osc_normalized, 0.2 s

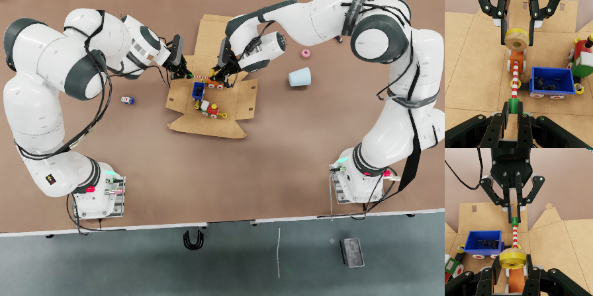R 418 31 89, 14 69 -71, 98 -20 -1, 40. L 440 143 62, -10 -56 -82, -98 17 0, 16. Camera -255 16 1139, 31 0 -95, -6 -100 -1

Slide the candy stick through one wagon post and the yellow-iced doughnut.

[0.000, 0.000, 0.000, 0.000, 0.000, 0.000, 0.09, -0.006, -0.025, -0.001, 0.000, 0.000, 0.000, 0.99]
